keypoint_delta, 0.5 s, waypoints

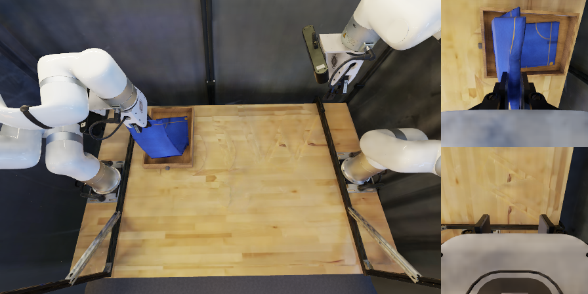R 328 523 454, 0 100 0, -4 0 100, 65. L -250 586 373, 0 98 17, -7 -17 98, 12. Camera 890, -1 90 43, 100 1 0

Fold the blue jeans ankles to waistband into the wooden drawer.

R500500500500500495500500504 L499512499500502488498498511
